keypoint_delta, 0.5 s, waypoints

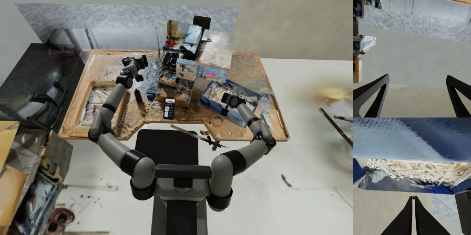R 361 1017 753, 29 77 57, -89 0 46, 4. L -239 742 860, -3 25 97, -99 14 -7, 89. Camera 1192, 0 86 52, 100 1 0

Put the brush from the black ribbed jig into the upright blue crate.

R505500504496502501504502497 L500500500495500500504499500
